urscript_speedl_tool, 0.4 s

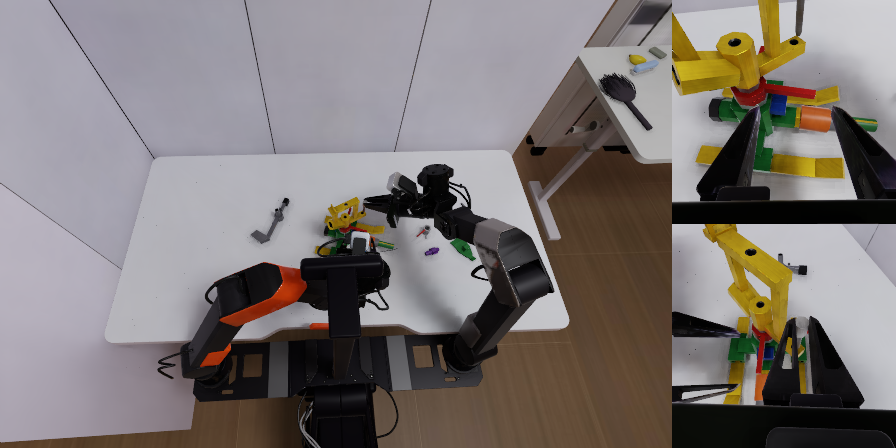R 89 756 486, -90 34 28, 29 -1 96, 10. L 69 823 415, 12 37 92, 99 0 -13, 59. Camera 921, 1 87 49, 100 -1 0

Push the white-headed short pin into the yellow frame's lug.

speedl(in_tool([0.005, 0.003, 0.002, 0.00, 0.01, -0.01]), a=5) # right
rq_move(255) # right
speedl(in_tool([0.000, 0.000, 0.000, 0.00, 0.00, 0.00]), a=5) # left
rq_move(90) # left
